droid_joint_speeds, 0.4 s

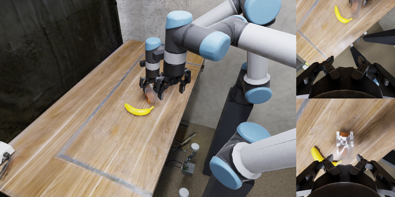R joints -168 -73 110 -127 -90 59, 499 -8 91, 0 -1 -100, -73 -68 1, 85. L joints -205 -118 117 -89 -90 18, 326 248 304, 0 0 -100, -67 -74 0, 85. Camera 191 826 790, 28 -70 -65, -93 -37 0

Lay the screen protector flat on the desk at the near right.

[0.00, 0.08, 0.04, -0.12, 0.00, 0.01, 0.00, 0.00, 0.00, 0.00, 0.00, 0.00, 0.00, 0.00]
